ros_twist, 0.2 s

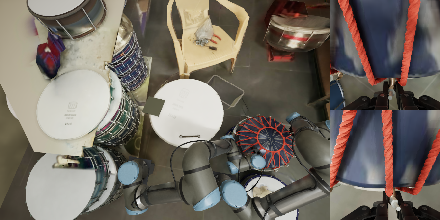R 449 -794 308, 2 16 -99, 89 44 8, 14. L 218 -430 309, 14 -5 -99, -79 -61 -8, 14. Camera 108 15 1541, 30 13 -94, 17 -98 -8

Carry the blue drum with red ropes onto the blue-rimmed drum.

right_twist: {linear: {x: -0.001, y: -0.003, z: -0.058}, angular: {x: 0.00, y: 0.00, z: 0.00}}
right_gripper: {position: 0.000}
left_twist: {linear: {x: 0.001, y: -0.004, z: -0.058}, angular: {x: 0.00, y: 0.00, z: 0.00}}
left_gripper: {position: 0.000}
